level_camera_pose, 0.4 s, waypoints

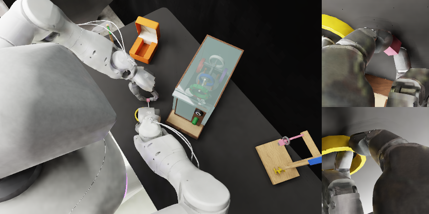R -92 938 315, -24 97 9, -36 0 -93, 3, tips -42 -86 188, -40 -95 188, -23 -75 100, -5 -78 94, 15 -85 83. L -57 938 413, 4 96 -29, 99 0 16, 11, tips -37 87 191, -38 106 191, -17 76 102, 2 79 96, 21 80 84. Camera 948, 0 93 37, 100 0 0
R477734329476597509464500407003t500500500i500500500m500500500r500500500l500500500 L486734353504596471599500516011t500500500i500500500m500500500r500500500l500500500

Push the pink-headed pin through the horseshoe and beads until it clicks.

R477735329476597509464500407000 L486735352504596471599500516000
